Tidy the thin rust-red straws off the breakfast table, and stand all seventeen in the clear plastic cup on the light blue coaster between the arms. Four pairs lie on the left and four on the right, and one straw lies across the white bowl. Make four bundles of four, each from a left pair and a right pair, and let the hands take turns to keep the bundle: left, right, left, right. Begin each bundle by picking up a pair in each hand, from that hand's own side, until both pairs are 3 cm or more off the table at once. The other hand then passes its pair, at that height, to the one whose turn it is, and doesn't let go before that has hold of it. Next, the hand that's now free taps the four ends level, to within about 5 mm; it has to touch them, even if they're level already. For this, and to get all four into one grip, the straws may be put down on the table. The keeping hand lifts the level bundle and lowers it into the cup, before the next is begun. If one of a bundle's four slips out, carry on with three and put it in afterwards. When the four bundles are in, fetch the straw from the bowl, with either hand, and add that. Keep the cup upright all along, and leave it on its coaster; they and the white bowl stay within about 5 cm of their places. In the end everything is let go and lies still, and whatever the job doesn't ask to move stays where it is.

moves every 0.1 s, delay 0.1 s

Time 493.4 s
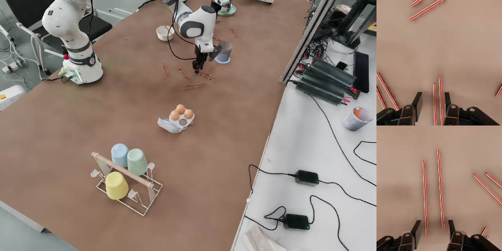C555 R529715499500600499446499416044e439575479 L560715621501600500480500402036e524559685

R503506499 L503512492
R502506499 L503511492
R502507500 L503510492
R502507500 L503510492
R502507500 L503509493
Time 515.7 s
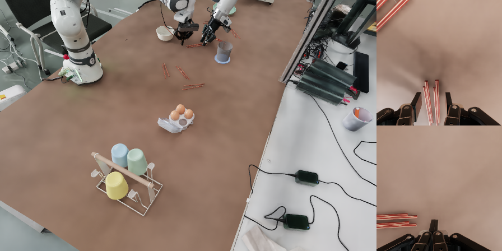C555 R504712558493600497405493468000e431572505 L538715568458590486532501405039e540581666

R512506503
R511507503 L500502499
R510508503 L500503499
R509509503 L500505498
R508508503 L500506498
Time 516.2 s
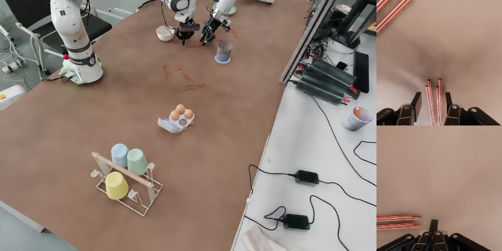C555 R506711558494600498405494469000e431572505 L537715568458590487532501405039e539581666

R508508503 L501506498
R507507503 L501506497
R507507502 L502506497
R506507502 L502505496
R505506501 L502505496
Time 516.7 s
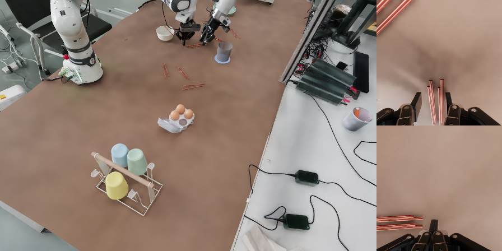C555 R507712558493600498405493469000e432573505 L537715569458590487532502405039e540581666

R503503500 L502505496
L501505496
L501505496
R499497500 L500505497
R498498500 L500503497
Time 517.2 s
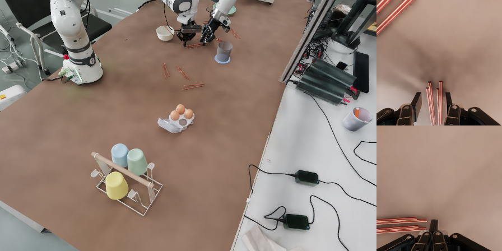C555 R508714559493600498405493469000e434575506 L537716568459590486532501405039e540581666

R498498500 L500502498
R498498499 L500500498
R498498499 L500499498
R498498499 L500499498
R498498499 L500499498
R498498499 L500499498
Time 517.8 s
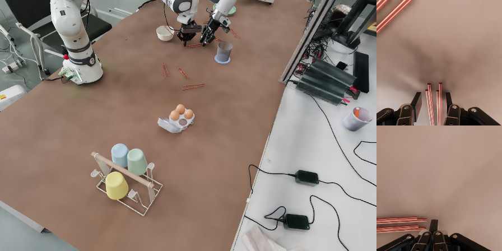C555 R508714559493600498405493468000e434575506 L537717568458590486533500406039e540581666

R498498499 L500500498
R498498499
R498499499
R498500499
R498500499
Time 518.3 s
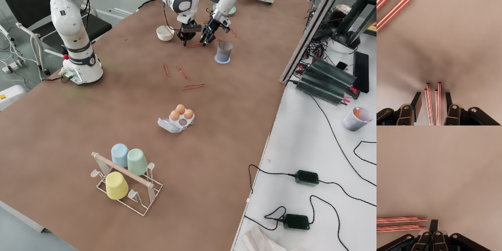C555 R508714559493600497406493468000e433575506 L537716568458590486533500406039e540581666

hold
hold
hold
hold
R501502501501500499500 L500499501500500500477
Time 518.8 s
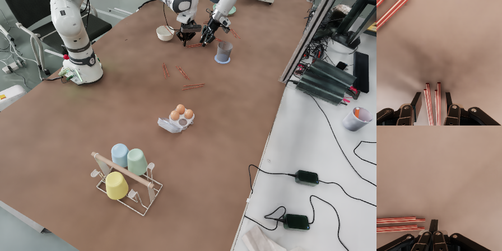C555 R507713558493600497406492468000e433574506 L537717568458590486533500406039e540582665

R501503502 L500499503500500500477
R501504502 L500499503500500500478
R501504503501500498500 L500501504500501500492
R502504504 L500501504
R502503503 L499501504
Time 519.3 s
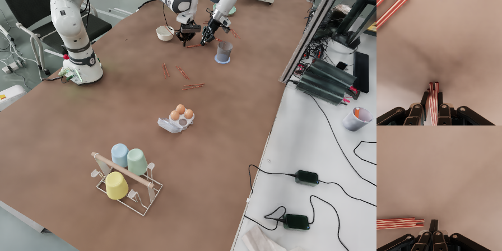C555 R507714558493600497406493468000e433574506 L537716567458590485533500405016e540582665

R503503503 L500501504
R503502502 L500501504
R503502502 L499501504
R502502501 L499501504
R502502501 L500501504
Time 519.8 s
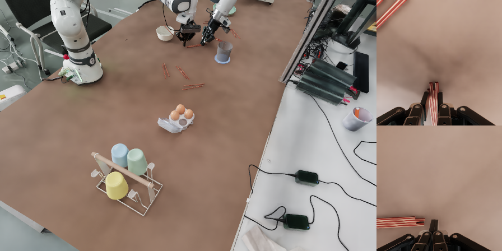C555 R507714559494600498406494468000e433574506 L537716567458590485532500405016e540582665

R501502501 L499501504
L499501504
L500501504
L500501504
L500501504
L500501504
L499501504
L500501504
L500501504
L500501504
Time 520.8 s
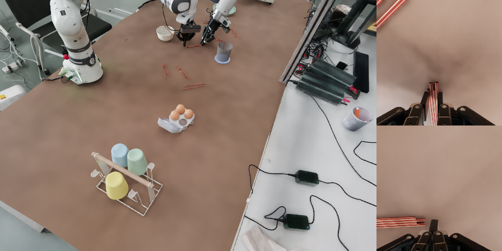C555 R507714559495600498405494468000e433574506 L537716567458590485532500405016e540582665

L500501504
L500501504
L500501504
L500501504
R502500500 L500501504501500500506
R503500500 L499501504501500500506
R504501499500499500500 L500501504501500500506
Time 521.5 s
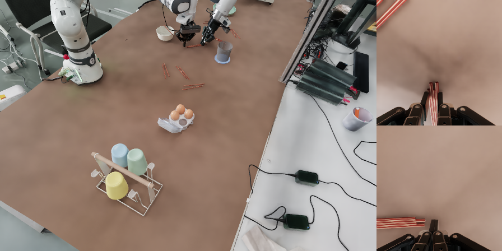C555 R507715559495600498405494468000e433575506 L537716567458590485532500405019e540582665

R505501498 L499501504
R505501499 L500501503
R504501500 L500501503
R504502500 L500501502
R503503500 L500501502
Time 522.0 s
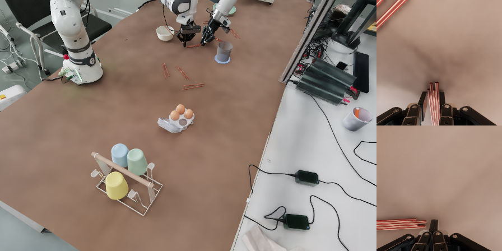C555 R508715558495600498405494468000e433575506 L537716568458590485532500405022e540582665

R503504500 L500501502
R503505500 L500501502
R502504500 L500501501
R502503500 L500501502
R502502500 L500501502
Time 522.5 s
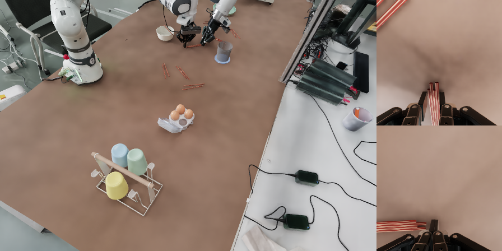C555 R508717558495600498405494468000e434576506 L537716568458590485532500405022e540582665

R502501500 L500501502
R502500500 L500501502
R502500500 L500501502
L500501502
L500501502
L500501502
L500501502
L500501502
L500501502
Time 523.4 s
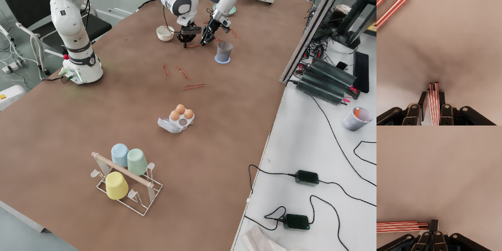C555 R509717559495600498406495467000e434576507 L537716568458590485532500405022e540582665

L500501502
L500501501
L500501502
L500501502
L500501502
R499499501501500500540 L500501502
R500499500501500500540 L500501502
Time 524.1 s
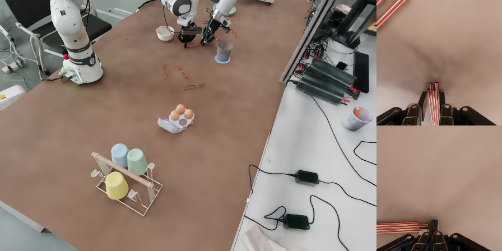C555 R509717558495600498406495467000e435576506 L537716568458590485532500405022e540582665

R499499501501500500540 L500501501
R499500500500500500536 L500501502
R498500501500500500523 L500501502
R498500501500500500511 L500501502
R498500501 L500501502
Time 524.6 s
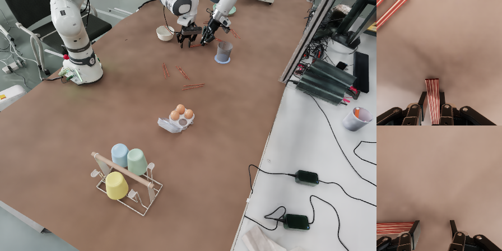C555 R509717558495600498406495467049e435576506 L537716568458590485532500405022e540582665

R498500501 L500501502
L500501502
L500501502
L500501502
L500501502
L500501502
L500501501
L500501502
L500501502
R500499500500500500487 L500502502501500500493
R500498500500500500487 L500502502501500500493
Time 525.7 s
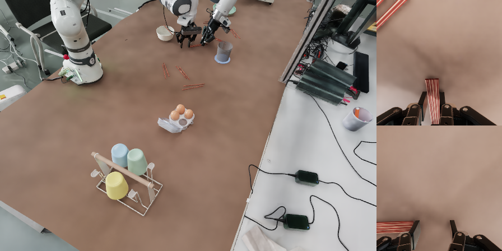C555 R509717558495600498406494467049e435576506 L537716568458590485532500405022e540582665

R499493499500500500488 L500502501501500500493
R497489499 L501502499
R496482493 L501499499
R494476487 L501496499
R493473472500498500500 L501488499
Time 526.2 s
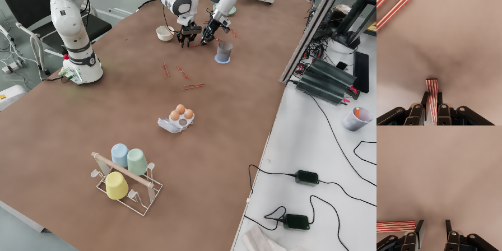C555 R509715558496600498406495467036e434575506 L537716568458590486532500405015e540581665

R492473460 L502480498
R494477444501496501500 L505465496500501496500
R495482435501495500500 L508450493500502493500
R497487429502495500500 L513435488500504488500
R498490428502495499500 L517427485501505484500
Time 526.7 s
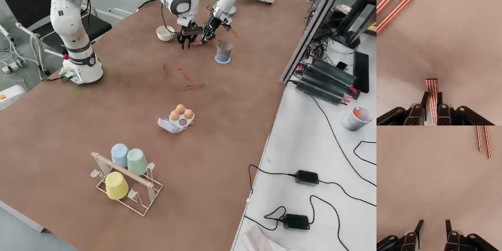C555 R509709542496600497407496463036e430569499 L539711567459590486530499405015e537578667

R499491429502494499500 L521422480502506479500
R499491429502494499500 L525421476502507475500
R500490430502494499500 L528423472502508473500
R501490430502495499500 L530425470501508471500
R501490432502495498500 L533430467501509470500
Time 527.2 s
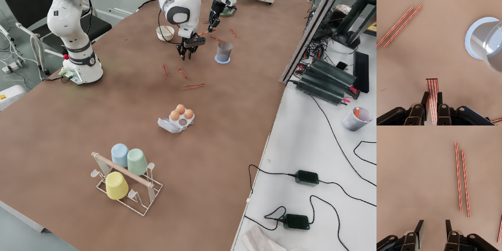C555 R511708515497600498410497456036e427564488 L547686560483598490518493402015e526569670

R502490433502495498500 L535434466501510468500
R501491442502495498500 L538442463501510466500
R501491450502496499500 L539448460500510465500
R500492465502497499500 L540460458500511464500
R500492476501498499500 L540471456500511464500
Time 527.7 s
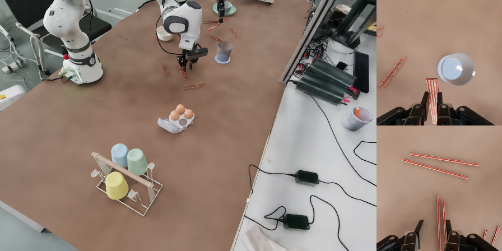C555 R512707491499600499413498451036e425562481 L560665550524597490498490400015e518567668

R499493488 L541485454500511464500
R499493495 L540496452499512464500
R498493498 L535502453498511468500
R498493498 L530505454497510472500
R499493498 L523502461496508479500
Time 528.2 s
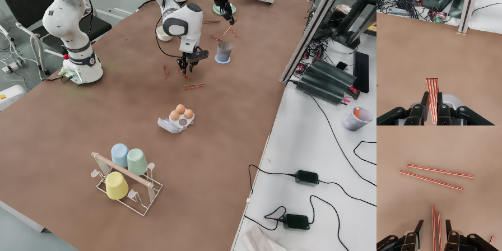C555 R512707487499600499413498450036e425562479 L575662539561578486479499402015e514572660

R499493498 L517498467496506484500
R499494499 L510493474495504490500
R499496499 L505489479495502494500
R499498500 L502487482495501496500
L501487484495501497500
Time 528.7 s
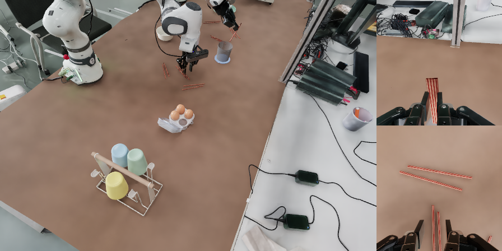C555 R512705486500600500413499450036e424561479 L580666533571569482473504404015e513578654

L500488485495501497500
L500490486495501497500
L499492488496500498500
L499496492497500499500
L500499495
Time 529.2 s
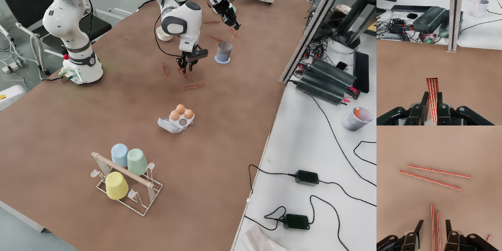C555 R512705486500600500413499450036e423561479 L580663530572566480472501404015e513578654

L501501498
hold
hold
hold
hold
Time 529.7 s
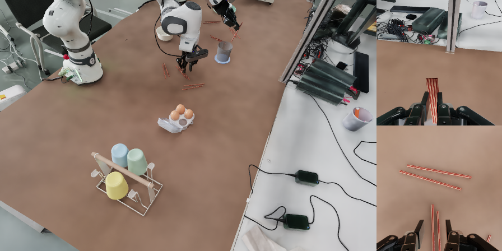C555 R512705486500600500413499450036e423561479 L580663529572566479472500404015e512579653

hold
L499503501
L498507501
L495518502
L493527503
L490537505
L488543506
L487542507
L488540507
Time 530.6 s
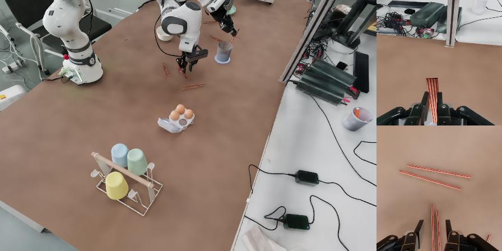C555 R511705486499600500413499450036e423561479 L578673529572566478472499404015e512582651

L490533506
L491528506
L493522506
L494518506
L495513506
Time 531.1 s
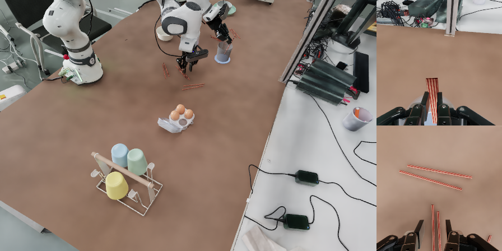C555 R512705486500600500413499450036e424561479 L574686530572566479472499404015e512587648

L496510506
L497506505
L498503505
L498501505
L499500505
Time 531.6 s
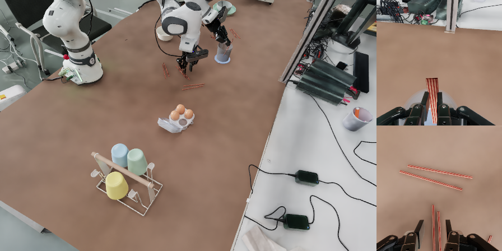C555 R512705486500600500413499450036e424561479 L574689530572566479472499404015e511588647

L499500505
L498500505
L498500504
L498499504
L499498503
L500497502
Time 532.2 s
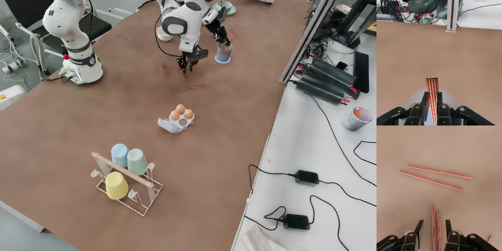C555 R512705486500600500413499450036e424561479 L573690531572566479472500404015e511588647

L500496502
L500497501
hold
hold
hold
